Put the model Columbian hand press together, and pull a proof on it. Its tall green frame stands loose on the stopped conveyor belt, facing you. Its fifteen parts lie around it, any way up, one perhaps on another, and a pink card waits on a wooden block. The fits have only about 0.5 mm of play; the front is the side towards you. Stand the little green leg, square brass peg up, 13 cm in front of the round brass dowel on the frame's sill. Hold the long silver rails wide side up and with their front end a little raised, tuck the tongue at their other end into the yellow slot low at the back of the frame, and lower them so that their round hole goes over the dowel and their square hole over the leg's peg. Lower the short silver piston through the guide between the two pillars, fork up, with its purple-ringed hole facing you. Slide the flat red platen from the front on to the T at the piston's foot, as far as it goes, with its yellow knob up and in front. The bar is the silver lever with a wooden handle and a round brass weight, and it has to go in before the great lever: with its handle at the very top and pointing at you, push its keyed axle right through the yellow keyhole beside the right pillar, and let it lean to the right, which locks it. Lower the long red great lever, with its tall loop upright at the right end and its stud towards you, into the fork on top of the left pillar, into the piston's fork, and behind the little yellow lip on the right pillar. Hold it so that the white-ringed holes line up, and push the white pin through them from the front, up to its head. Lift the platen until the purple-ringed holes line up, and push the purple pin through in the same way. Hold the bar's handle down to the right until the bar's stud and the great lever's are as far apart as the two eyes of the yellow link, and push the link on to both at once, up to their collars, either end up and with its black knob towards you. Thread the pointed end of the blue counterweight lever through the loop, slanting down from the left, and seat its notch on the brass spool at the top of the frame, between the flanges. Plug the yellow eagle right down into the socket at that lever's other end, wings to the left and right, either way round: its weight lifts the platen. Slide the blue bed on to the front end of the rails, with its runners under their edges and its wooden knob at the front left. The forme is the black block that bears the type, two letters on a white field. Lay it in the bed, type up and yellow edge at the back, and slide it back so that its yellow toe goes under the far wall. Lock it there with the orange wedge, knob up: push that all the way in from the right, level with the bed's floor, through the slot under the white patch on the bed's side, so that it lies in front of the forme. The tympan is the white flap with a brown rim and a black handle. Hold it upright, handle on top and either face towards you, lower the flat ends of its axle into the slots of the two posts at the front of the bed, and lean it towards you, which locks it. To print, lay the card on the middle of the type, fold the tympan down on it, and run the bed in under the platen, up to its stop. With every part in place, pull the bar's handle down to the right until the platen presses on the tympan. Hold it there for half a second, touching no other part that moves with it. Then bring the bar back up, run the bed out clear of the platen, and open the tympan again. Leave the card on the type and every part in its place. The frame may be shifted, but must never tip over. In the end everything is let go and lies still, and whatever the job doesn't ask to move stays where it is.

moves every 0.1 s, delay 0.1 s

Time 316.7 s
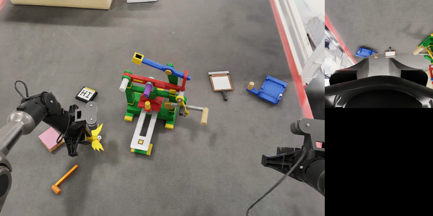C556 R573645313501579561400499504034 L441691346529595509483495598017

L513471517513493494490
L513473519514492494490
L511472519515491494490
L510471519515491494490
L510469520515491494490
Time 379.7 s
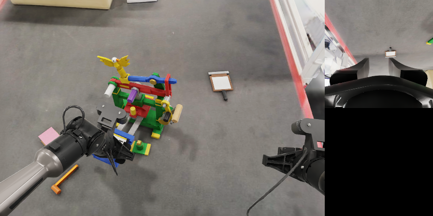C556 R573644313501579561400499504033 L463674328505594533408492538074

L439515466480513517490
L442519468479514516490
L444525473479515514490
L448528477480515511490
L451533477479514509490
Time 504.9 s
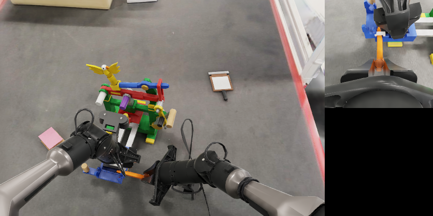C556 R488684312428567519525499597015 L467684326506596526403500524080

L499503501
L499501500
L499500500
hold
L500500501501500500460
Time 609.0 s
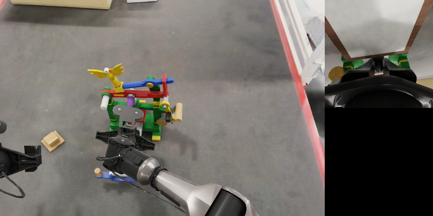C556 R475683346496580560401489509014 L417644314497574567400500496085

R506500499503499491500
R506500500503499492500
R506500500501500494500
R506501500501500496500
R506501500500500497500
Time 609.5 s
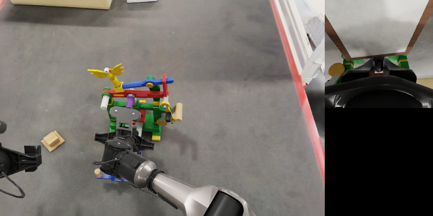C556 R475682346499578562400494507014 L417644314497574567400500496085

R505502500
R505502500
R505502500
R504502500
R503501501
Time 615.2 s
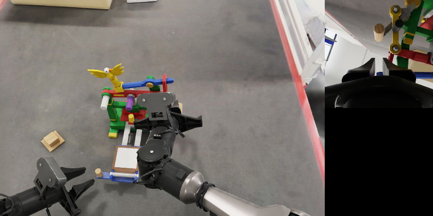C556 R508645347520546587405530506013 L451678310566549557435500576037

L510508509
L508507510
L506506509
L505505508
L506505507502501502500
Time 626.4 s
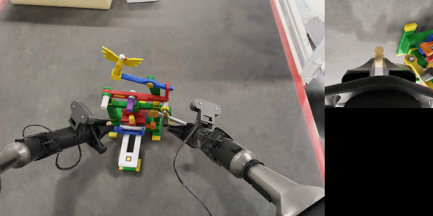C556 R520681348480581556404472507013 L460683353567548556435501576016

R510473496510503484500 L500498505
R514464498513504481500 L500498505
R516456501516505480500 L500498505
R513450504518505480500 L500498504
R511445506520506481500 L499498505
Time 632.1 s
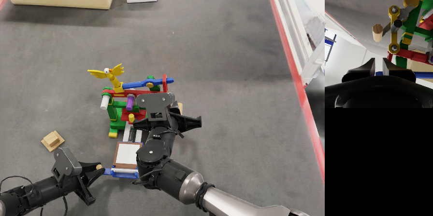C556 R507645347519546586405530506013 L457683318568548556435503576015

L498499489
L499500494
L500500496
L500500497
L500500497
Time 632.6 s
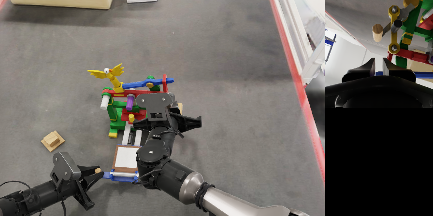C556 R507645347519546586405530506013 L457683315567549556435501576015

L500500497
L500500497
L500500498
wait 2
R491510494496501501507 L500498500501500500514
R483519489492501503507 L500497501502500500510
R473526484489501505515 L500497502501500500523
R466528482487500507512 L499499503500499500515
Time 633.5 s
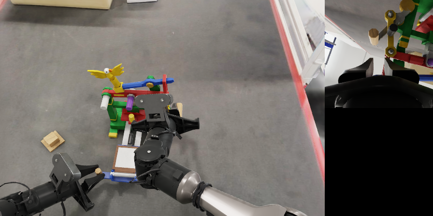C556 R505648346519550584404528505022 L457682315567548557436499577029

R468524483489500508505 L499500504499499499508
R467525486489500509500 L499500503
R467526490490501511500 L499500503
R466527492490500512500 L499500503
R465530492490501512500 L496497499
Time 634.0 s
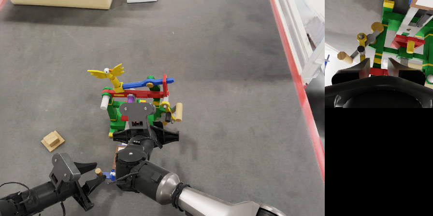C556 R492659342514564576402518502030 L457682315567548557436499577041

R463532493489501513500 L492495494
R465529493490502513500 L491493492500499500500
R464529493490502513500 L486493488499497501500
R462529492490503514500 L481493486499496501500
R470518493492502512500 L486497489498496500500
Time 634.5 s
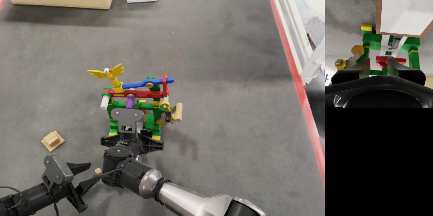C556 R482673341509574566400507506030 L453678313566547559434497575041

R479507493495500509500 L482504493498491503500
R486498494498499507500 L477508496498485505500
R489493495500499506500 L471514495498480507500
R489493496500499506500 L469519493497477508500
R489493496500499505500 L464517497497477509500
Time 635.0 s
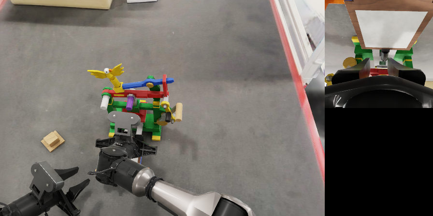C556 R479678340507578562400503508030 L445678310555549568425492566041

R491493496500499504500 L460513502497477510500
R493494497500499503500 L460502511499479510500
R496496498 L462494517500481510500
R499497500 L466490519500484509500
R500497500 L466484521501485508500
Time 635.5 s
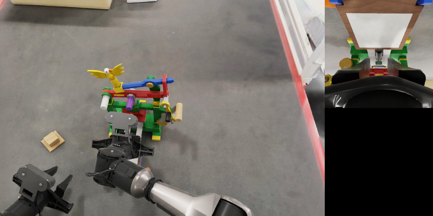C556 R476678339504578562400500507030 L431678314527552581411481542041

R500497500 L466481520500485508500
L467481518500485507500
L467479516499484506500
L467476513498484505500
L470477511498485504500
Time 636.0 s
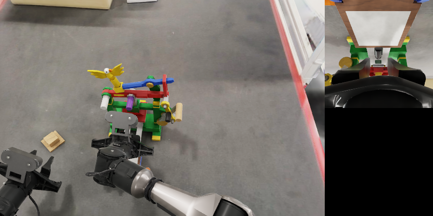C556 R476677339504578562400499507030 L419669322506550586407472522041

L472474508497484502500
L473471505496483500500
L477475502496485499500
L483475495492485495500
L490473489489486492500
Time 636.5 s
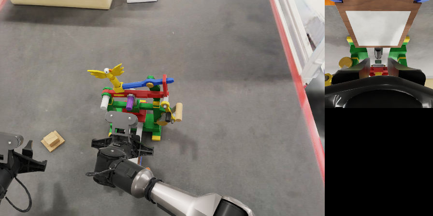C556 R476677339504578562400499507030 L408656325486551585404472501041

L500477485488490490500
L508485484489495490500
L512491484490498491500
L514492484490500492500
L514493486490501493500
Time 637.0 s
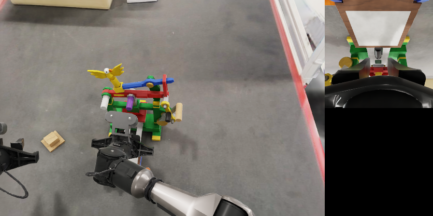C556 R476677339504578562400499507030 L410648320485563576401487492041

L514496488491502494500
L512498490492503496500
L508500493494502498500
L506500494494502499500
L506500495494502499500
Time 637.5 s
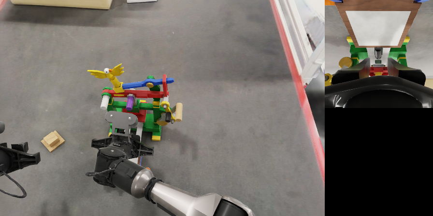C556 R476677339504578562400499507030 L414645316493569572400497493041

L507500494494503499500
L507501494494503499500
L507501493494503499500
L505501495495502499500
L503502496496502500500
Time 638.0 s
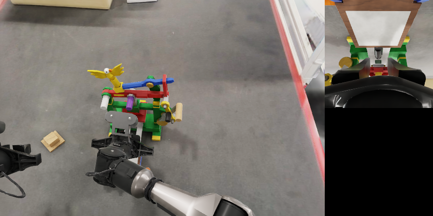C556 R476677339504578562400499507030 L417644314497572569400501495041

L501503498497501501500
L500503498497501502500
L499503498497501502500
L499503498497501502500
L499503499497501502500
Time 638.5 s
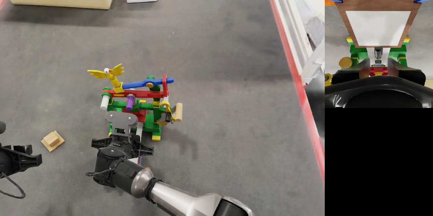C556 R476677339504578562400499507030 L418644314499573568400502496041

L499502500498500502500
L499502500
L499502500
hold
hold
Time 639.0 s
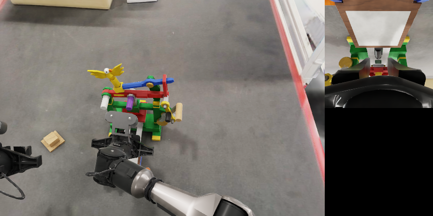C556 R476677339504578562400499507030 L418644313497574567400499497041

hold
hold
hold
R503505506
R505509511500501499500
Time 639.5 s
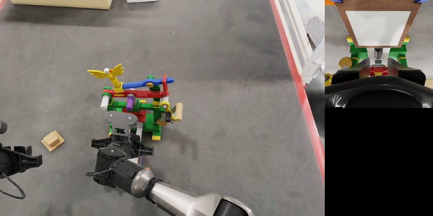C556 R476677339504578562400499507030 L418644313497574567400500496041

R505510513
R504513513
R501515513
R499514512
R499512511
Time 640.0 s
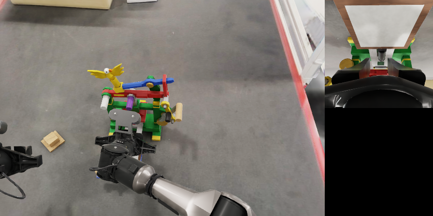C556 R478679342505579562400499509030 L418644313497574567400500496041

R500509509
R498508509501499500495
R496509508501499501495
R495510508
R496508507
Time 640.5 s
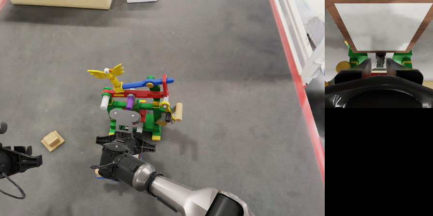C556 R477682344504578562400499508026 L418644313497574567400500496041

R498505506
R499503505
R500503505
R500503505
R500503505
R500503504
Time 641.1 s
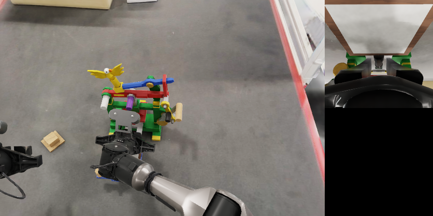C556 R477683345504578562400499508026 L418644313497574567400500496041

R500502502
hold
hold
hold
R500500500499500500495
R500500500500500500495
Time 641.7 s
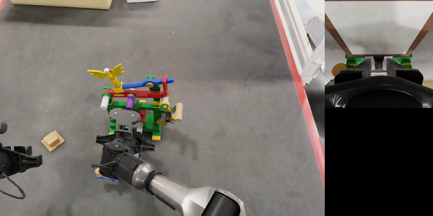C556 R476684346504578562400499507023 L418644313497574567400500496041

R500500500500500500495
R500501499499500500495
R500501499499500500495
R500501499500500500495
R500501499500500500495
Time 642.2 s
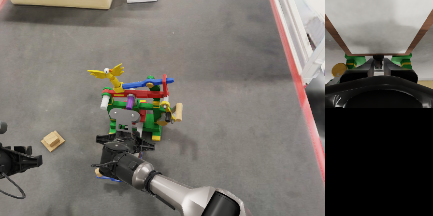C556 R476684346503578562400498508014 L418644313497574567400500496041

R500501499500500500495
R500501499500500500495
R500501499500500500495
R500500499500500500509
hold
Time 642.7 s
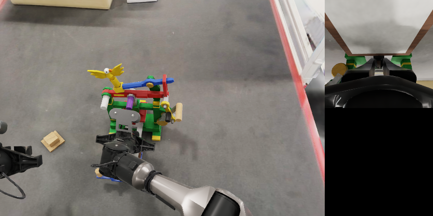C556 R476684346503578562400498508014 L418644313497574567400500496041

hold
hold
R500493498499498504500
R499486497498497509500
R498482496497496512500
R496479496497496513500
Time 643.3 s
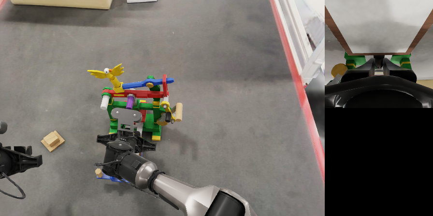C556 R477683345499579562400494506014 L418644313497574567400500496041

R494477495497495514500
R492478495497494514500
R491478494498493514500
R490479493498491514500
R489478492498490514500
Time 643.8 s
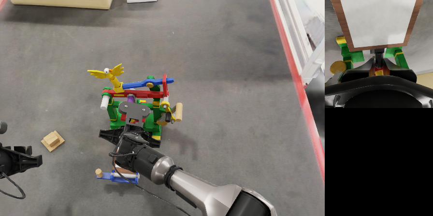C556 R477676344483580558402479501014 L418644313497574567400500496041

R487478492499490514500
R486474490499486515500
R485469488500483517500
R485469487501482516500
R486470488501483514500
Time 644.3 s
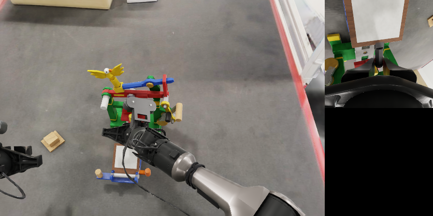C556 R476669341463577552407465487014 L418644313497574567400500496041

R487475487501483511500
R488478487500483509500
R487476486501482508500
R485473485502482507500
R485475483502481505500
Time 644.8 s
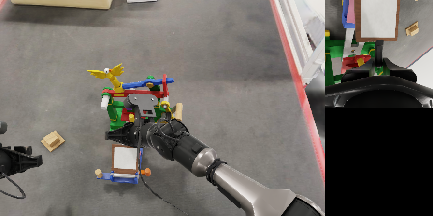C556 R475661336446575539416459463014 L418644313497574567400500496041

R485477481502480504500
R485479480501480502514
R485481479501481501500
R485483481502485501496
R485483484503488502495
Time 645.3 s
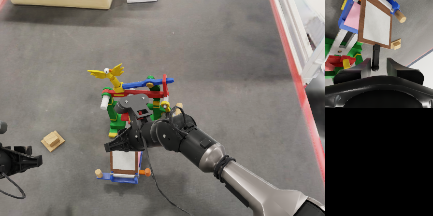C556 R474658328443578525426465442025 L418644313497574567400500496041

R484483484503489502500
R483484484504488502500
R484485481508487501500
R485487478512486500500
R486488475515486498500
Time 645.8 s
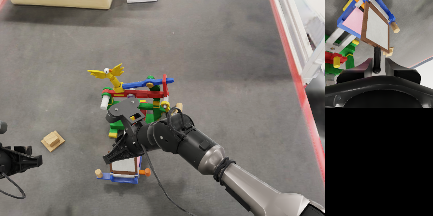C556 R473656322446581521436476427021 L418644313497574567400500496041

R486490475516486497500
R485492475517487497500
R485494475517488497500
R486495480514491497500
R487495484511493498500
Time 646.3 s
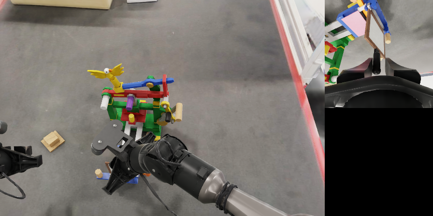C556 R472655311453583529452503412021 L418644313497574567400500496041

R488496487509495499500
R489497487508495500500
R491499486507495499500
R492499487507495498500
R491499491505497500500
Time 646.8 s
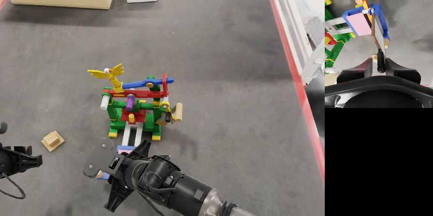C556 R472655306459583537461521410021 L418644313497574567400500496041

R492500491504498499500
R493501490503498499500
R494503489503497498500
R493502492
R492503492503498499500
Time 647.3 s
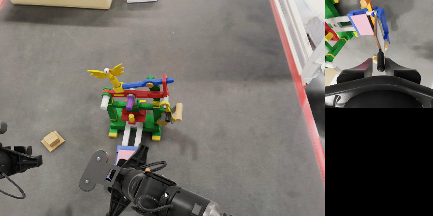C556 R473655304463583543467531411021 L418644313497574567400500496041

R492504491506498497500
R492505489508497495500
R491504491505498497500
R491503494
R493504497
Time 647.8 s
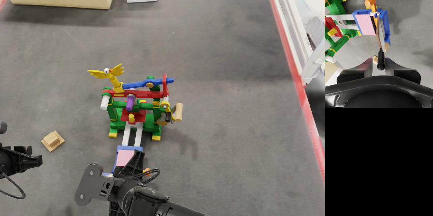C556 R473655301468580550472543414021 L418644313497574567400500496041

R492504498498499502500
R492504497498499502500
R492504497498499502500
R493504497498499502500
R493504498
R494503498
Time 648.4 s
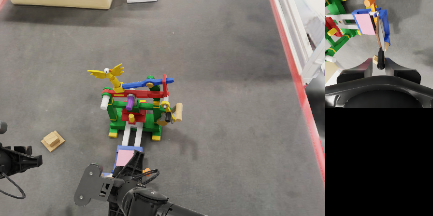C556 R472655301467580550471541414021 L418644313497574567400500496041

R496502499
R498501500
hold
hold
hold
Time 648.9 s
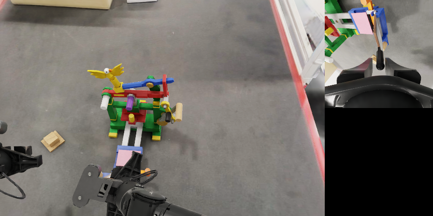C556 R471656301467581549471541413021 L418644313497574567400500496041

hold
R500498500500500500509
R500498500500500500509
R504492498
R508486496
R512478491500501500500
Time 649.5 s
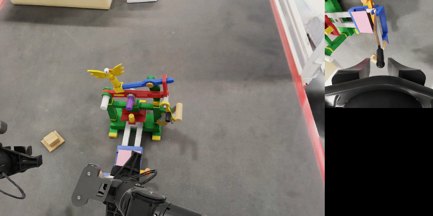C556 R471656300466581549471540413030 L418644313497574567400500496041

R515470487
R526473495499506501500
R536481505498510501500
R536490510498511501500
R540496514497513501500
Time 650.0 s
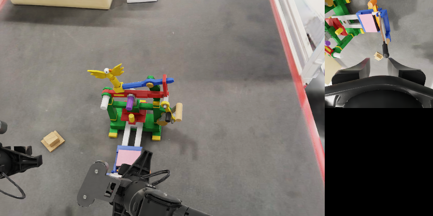C556 R479645299467580550465539415030 L418644313497574567400500496041

R543497516496515502500
R545497517496516503500
R547498515495516503500
R548499514495517503500
R547500512495516503500
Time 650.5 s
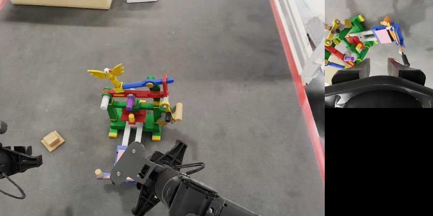C556 R494643304472580553449534421030 L418644313497574567400500496041

R547502510495517503500
R548503508495517503500
R545505506495516503500
R545507507495516503500
R545509508495517503500
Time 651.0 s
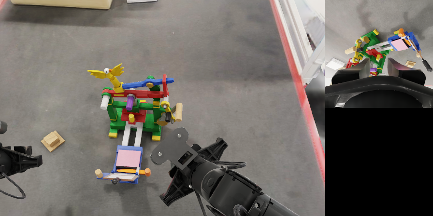C556 R513640307478580555430526434030 L418644313497574567400500496041

R542510509495516503500
R542510512495516504500
R542511514495516505500
R538511514496514505500
R537510514497514505500
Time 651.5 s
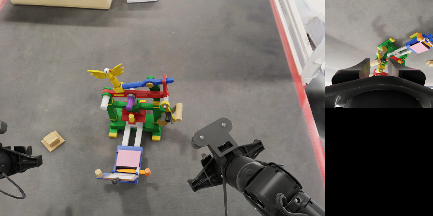C556 R531641311484581556414517451030 L418644313497574567400500496041

R538511514497514505500
R538511513497514505500
R539511510497514505500
R540510508498514505500
R537509506498514506500
